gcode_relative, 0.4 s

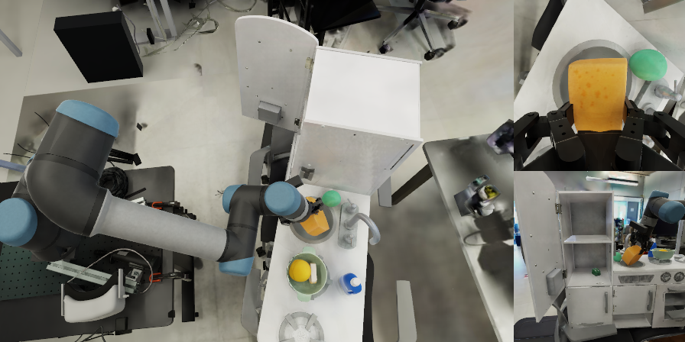R 806 2 174, 35 11 -93, 89 27 37, 49. Camera 633 -270 1133, 3 41 -91, 100 -7 0

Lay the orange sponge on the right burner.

G91 G1 X-14.1 Y-52.8 Z62.8 A-0.9 B-12.4 C-9.3 S8.7
